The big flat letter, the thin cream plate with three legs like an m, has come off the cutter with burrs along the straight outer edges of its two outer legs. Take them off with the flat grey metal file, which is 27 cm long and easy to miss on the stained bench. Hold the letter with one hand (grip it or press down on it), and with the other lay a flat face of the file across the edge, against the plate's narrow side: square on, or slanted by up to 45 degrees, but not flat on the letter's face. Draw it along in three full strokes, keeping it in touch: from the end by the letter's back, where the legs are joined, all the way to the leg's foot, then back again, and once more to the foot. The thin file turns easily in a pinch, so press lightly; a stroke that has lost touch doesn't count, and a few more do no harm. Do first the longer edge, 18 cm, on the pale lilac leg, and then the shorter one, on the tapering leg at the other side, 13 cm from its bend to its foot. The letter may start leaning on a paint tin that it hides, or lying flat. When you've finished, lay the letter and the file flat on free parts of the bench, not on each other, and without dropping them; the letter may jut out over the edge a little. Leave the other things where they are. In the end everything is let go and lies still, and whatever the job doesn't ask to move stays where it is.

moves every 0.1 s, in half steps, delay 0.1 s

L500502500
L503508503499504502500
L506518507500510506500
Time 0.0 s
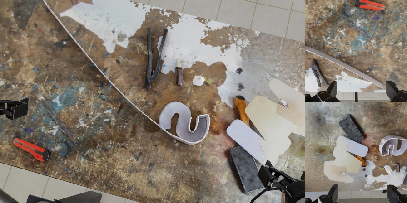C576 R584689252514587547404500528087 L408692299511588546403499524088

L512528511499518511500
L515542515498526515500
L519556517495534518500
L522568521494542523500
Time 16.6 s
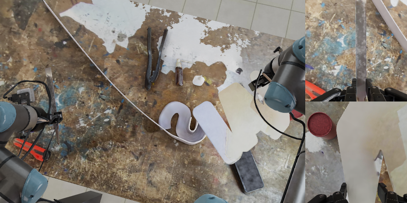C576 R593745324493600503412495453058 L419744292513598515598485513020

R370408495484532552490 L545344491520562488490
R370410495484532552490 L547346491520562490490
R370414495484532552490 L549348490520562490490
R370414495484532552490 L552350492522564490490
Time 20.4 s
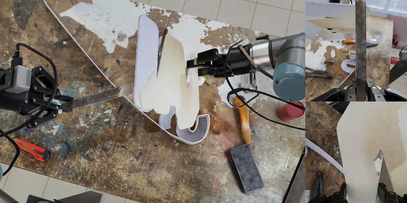C576 R530702322418557504443418510058 L455664287560580498501497400020

L506492500503510497490
L502496501
hold
hold
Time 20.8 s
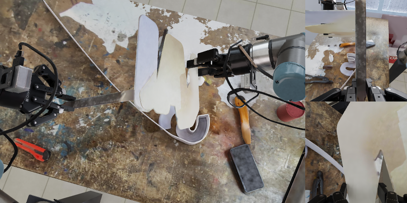C576 R530702322418557504443418510058 L456663287561579496494499400020

hold
hold
hold
L506508498
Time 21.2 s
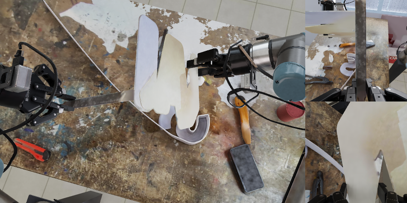C576 R530702322418557504443418510058 L456663287561579496494499400020

L512516499
L512518499
L514522498
L514522498
L514522498
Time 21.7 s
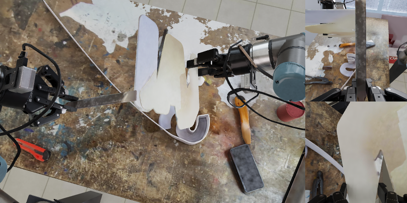C576 R530702322418557504443418510058 L458665287561579496494499400020

L514520498
L514516498
L512514499
L510512497
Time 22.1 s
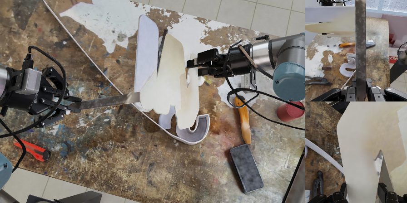C576 R530702322418557504443418510058 L459667287561579496494499400020

L508512498
L508512498
L508512498
L508512500
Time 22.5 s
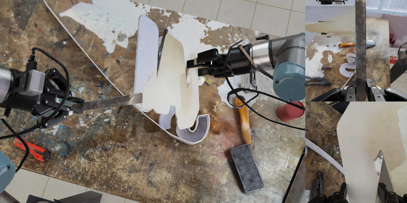C576 R530702322418557504443418510058 L460668286561579496494499400020

L508512500
L508512500
L508512498
L508512498
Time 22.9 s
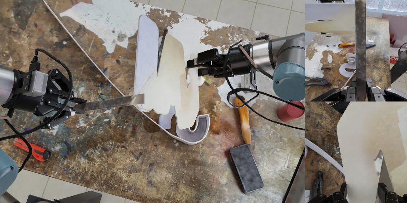C576 R530702322418557504443418510058 L461670286561579496494499400020

L506508498
L506508498
L500500500
L500500500
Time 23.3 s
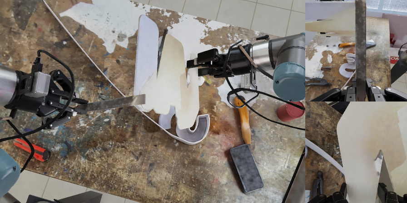C576 R530702322418557504443418510058 L462670286561579496494499400020

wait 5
L500500500501500504490
L500500500500500506490
L500500500500500508490
L501500504500500506490
L500500508
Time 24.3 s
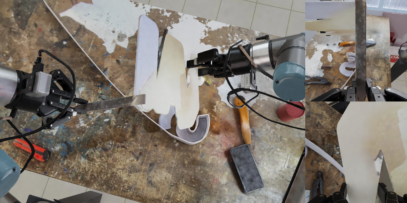C576 R530702322418557504443418510058 L462670286559581496494499400020

L501500518499500504490
L502500529
L503500539
L502500545501500504490
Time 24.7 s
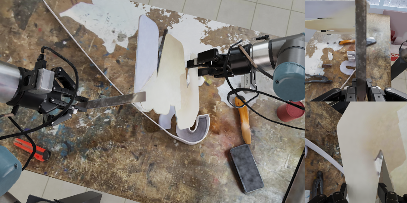C576 R530702322418557504443418510058 L462670289558582496494499400020

L503500547
L503500549
L502502549501500504490
L501502548
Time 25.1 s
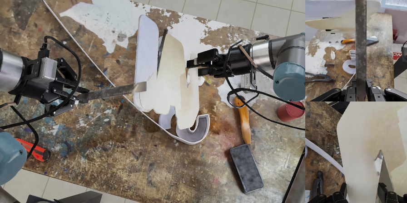C576 R530702322418557504443418510058 L462670294557582496494500400020

L501502548
L503500549499500504490
L503500549
L503500549
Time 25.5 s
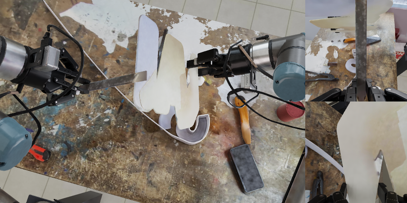C576 R530702322418557504443418510058 L463670300556583496494500400020

L502500549
L502500549501500504490
L502500549
L503500549
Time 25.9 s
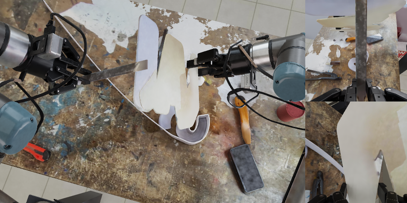C576 R530702322418557504443418510058 L463670305554584496494499400020

L502500549
L502502549499500502490
L502502549
L502500549499500504490
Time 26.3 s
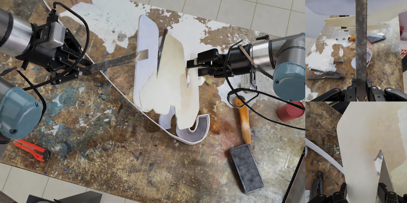C576 R530702322418557504443418510058 L463670311553585497494500400020

L503500549
L503500549
L503500549
L503502549501500504490
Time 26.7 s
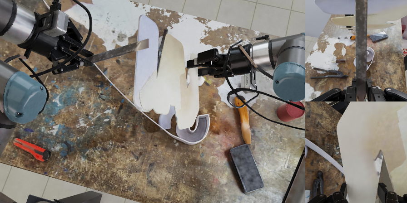C576 R530702322418557504443418510058 L464670317552585496494499400020

L502502549
L502502549
L502500549499500504490
L502500549
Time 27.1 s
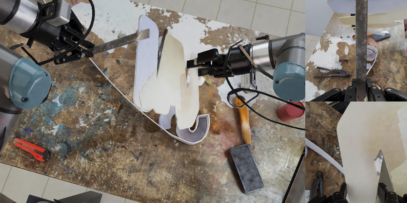C576 R530702322418557504443418510058 L464670324551586497494500400020

L502500549
L502500549499500504490
L502500551
L503502549
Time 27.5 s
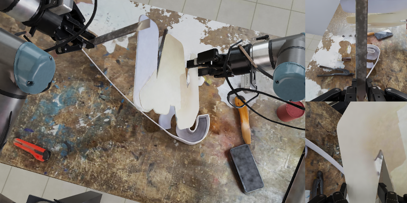C576 R530702322418557504443418510058 L464670329549587496494499400020

L503502541
L501502533501500502490
L501500518
L500500506501500504490
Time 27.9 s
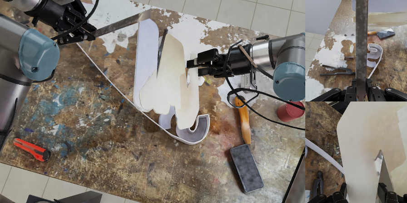C576 R530702322418557504443418510058 L465670334548587496494499400020

L499500488
L499500473
L499500461501500504490
L497500453
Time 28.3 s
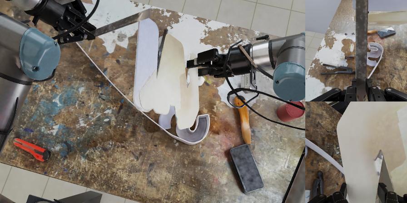C576 R530702322418557504443418510058 L464670334547588497494499400020

L498500451
L498500451499500504490
L498500451
L498500451
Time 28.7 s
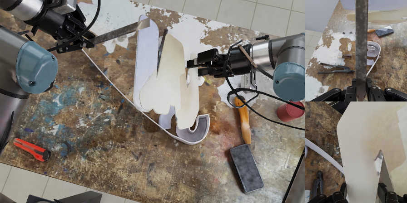C576 R530702322418557504443418510058 L464670328546589497494500400020

L498500451
L498500449501500502490
L498500449
L498500449501500504490
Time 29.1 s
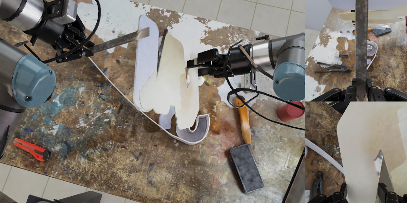C576 R530702322418557504443418510058 L464670322545589497494499400020

L498500449
L498500449
L498500449499500504490
L497500451
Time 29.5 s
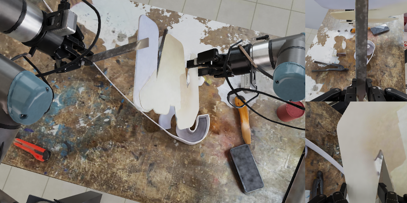C576 R530702322418557504443418510058 L463670316543590497494499400020

L497500451
L497500451
L498500449501500504490
L498500449
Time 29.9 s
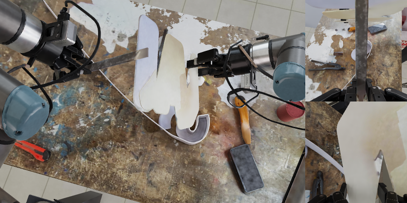C576 R530702322418557504443418510058 L463670310542591497495499400020

L498500449
L498500449
L498500449499500504490
L498500451
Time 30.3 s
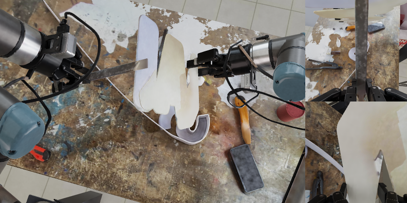C576 R530702322418557504443418510058 L463670304541591497495500400020

L497500451
L497502451
L496502449501500502490
L498502449501500504490
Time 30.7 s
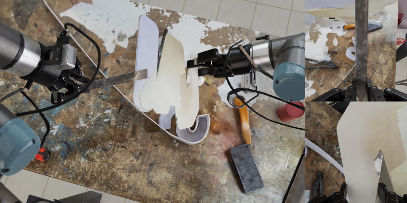C576 R530702322418557504443418510058 L462670299539592497495499400020

L498502449
L498500449
L498500449499502504490
L497500451
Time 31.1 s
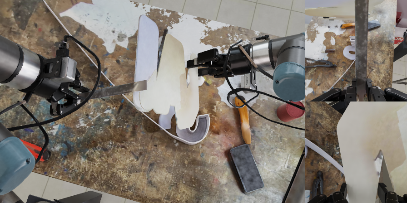C576 R530702322418557504443418510058 L462670293538592498495500400020

L498500457
L498502465
L499502482501500502490
L500502494
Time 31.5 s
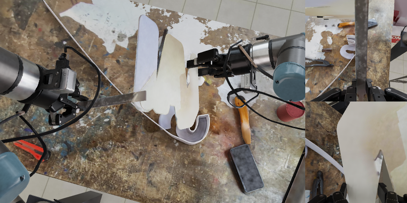C576 R530702322418557504443418510058 L462670288537593497494499400020

L501502512501500504490
L501502525
L502500537
L502500543499500504490
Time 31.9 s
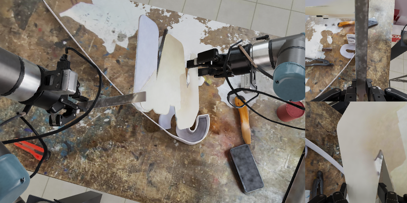C576 R530702322418557504443418510058 L462670288536593498494500400020

L503500547
L503500549
L503500549499500504490
L503500549
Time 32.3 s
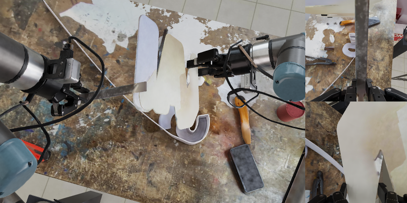C576 R530702322418557504443418510058 L462670294534594497494499400020

L502500549
L502502549
L502502549501500504490
L502502549
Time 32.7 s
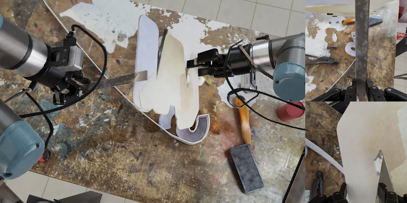C576 R530702322418557504443418510058 L462670300533594497494499400020

L503500549
L503500549
L503500549499500504490
L503500549
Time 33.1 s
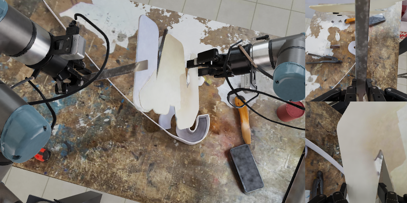C576 R530702322418557504443418510058 L463670305532595498494500400020

L502500549
L502502549
L502502549501500502490
L502502549501500504490
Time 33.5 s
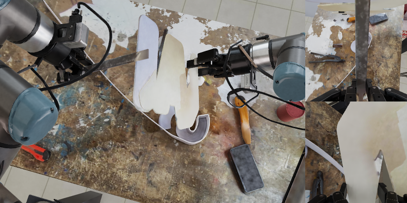C576 R530702322418557504443418510058 L463670312530595497494499400020

L502500549
L502500549
L503500549499500504490
L503500549
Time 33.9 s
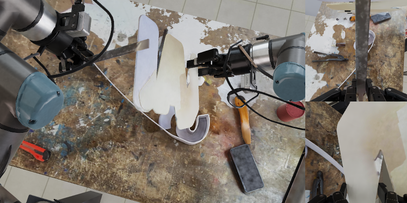C576 R530702322418557504443418510058 L463670317529596498494500400020

L503500549
L503502549
L502502549501500502490
L502502549501500504490
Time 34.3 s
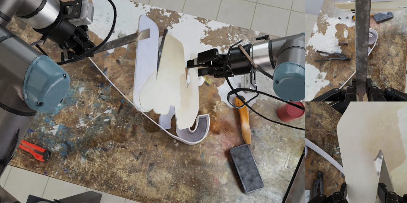C576 R530702322418557504443418510058 L464670323528596498494499400020

L502502549
L502500549
L502500551499500504490
L503500549
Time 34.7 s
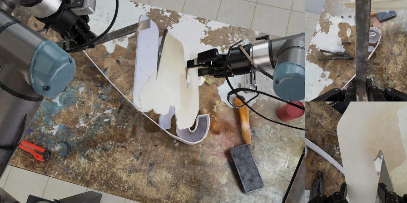C576 R530702322418557504443418510058 L464670329526596498494500400020

L501500541
L501502533
L500502523501500502490
L500502515501500504490
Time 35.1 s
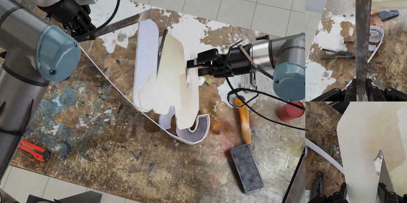C576 R530702322418557504443418510058 L464670334525597498494499400020

L486482510
L471462506
L443428506
L421400506
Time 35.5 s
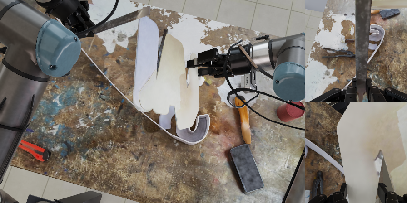C576 R530702322418557504443418510058 L463668336524597498494500400020

L431414505
L449436504
L471464500
L485482500
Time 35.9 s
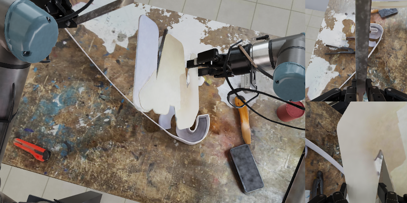C576 R530702322418557504443418510058 L455658336523597498494500400020

L494492500
hold
hold
hold
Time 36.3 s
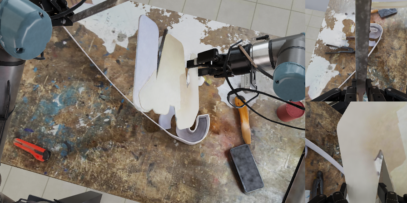C576 R530702322418557504443418510058 L453656336523597498494500400020

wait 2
R494506500501498498490
R476518494507488494490
R448538486516474489490
R416562474524456483490
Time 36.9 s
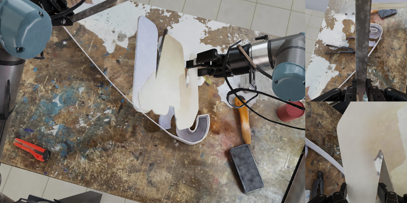C576 R529703322419558504442419508058 L453656336524597498494500400020

R383586460535438478490
R354608446546418472490
R330628430556402470490
R314644416564386467490
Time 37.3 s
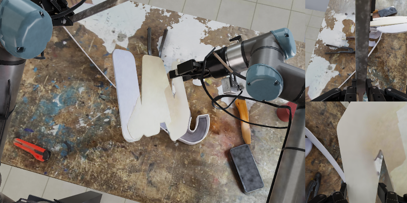C576 R516712318424565493437424483058 L454656336524597498494499400020

R303654400569372466490
R348620418553398475490
R348624410556390476490
R347626400557382475490
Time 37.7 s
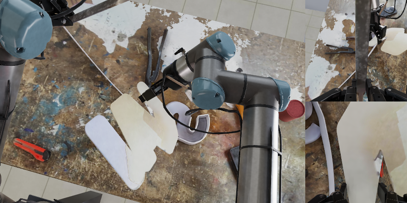C576 R494730307441578479447443437058 L454656336524597498494500400020

R336638384564366476490
R330642369568352475490
R371608397553384481490
R376604392551382481490
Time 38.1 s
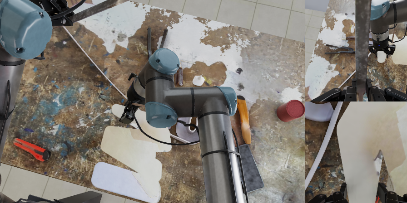C576 R473748292465590474492470405058 L454656336524597498494500400020

R383596390549382482490
R383596379551374481490
R386592376551372481490
R395582378549376482490
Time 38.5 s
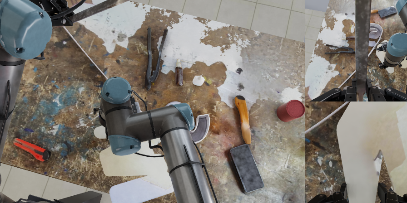C576 R460759281482596479532486406058 L454656336524597498494500400020

R410568386543388482490
R424554401537402483490
R442540419530422487490
R458526441522442490490
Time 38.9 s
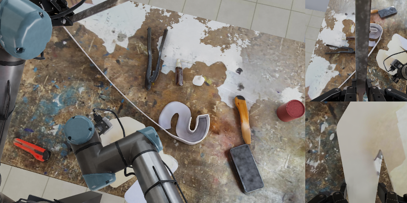C576 R448769266497600494574498433058 L454656336524597498494500400020

R475516461515464494490
R486508479510480497490
R493502490506490498490
R496500495
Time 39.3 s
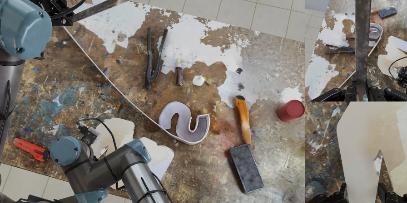C576 R445771262500600499583499444058 L454656336524597498494500400020

hold
hold
hold
hold
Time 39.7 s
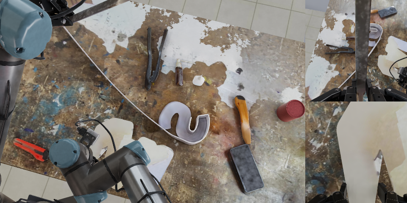C576 R445771261500600500584500446058 L454656336524597498494500400020

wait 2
R501510502
R500522500
R500534500
R500546500
R500550500
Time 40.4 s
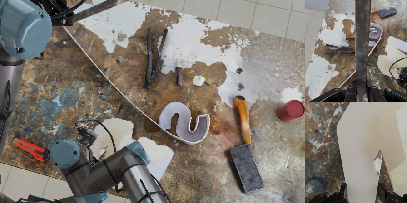C576 R445772261500600501584500446058 L454656336524597498494500400020

R500552500
R502552499
R502554499
R502554499
